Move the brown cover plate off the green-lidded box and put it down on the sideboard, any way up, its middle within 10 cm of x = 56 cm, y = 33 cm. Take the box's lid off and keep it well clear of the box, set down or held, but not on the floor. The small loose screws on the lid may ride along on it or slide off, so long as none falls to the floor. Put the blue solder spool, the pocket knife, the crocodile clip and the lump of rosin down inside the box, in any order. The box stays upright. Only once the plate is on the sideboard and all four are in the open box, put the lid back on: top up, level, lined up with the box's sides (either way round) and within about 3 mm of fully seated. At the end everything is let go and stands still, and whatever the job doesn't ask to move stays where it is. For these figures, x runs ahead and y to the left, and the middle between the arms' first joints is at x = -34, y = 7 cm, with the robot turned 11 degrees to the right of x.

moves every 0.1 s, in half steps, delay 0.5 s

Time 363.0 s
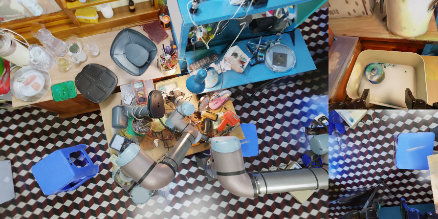C580 R696752270511597524401513495037 L514829334473584547593510536061

L533522460485506487500
L518512476492502493500
L510504488
L504502493
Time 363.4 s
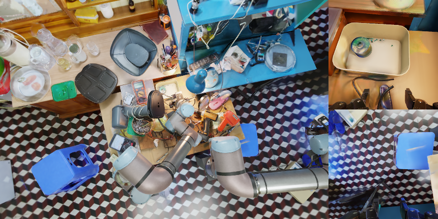C580 R696752270511597524401513495037 L524834323488593535595501530061

L501502496
hold
hold
hold
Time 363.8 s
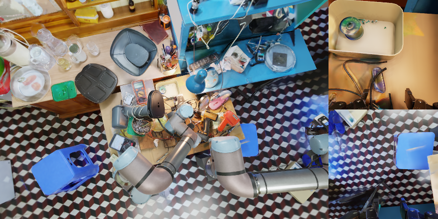C580 R696752270511597524401513495037 L529837317495596529596497528061

hold
L500500500500500500475
L500500500500500500475
L500498500500500500475
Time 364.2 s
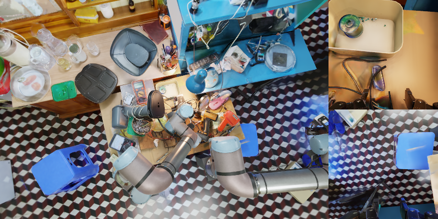C580 R696752270511597524401513495037 L530837316495596528596496528061

hold
L500498500500500500488
hold
hold
hold
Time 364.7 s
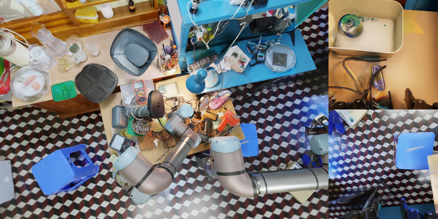C580 R696752270511597524401513495037 L530837316495596528596497528055

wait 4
L503516505495506503500
L505532510490512505500
L504550514490512505500
L502566515492508506500
L500554513494506505500
L500540508
L490524505
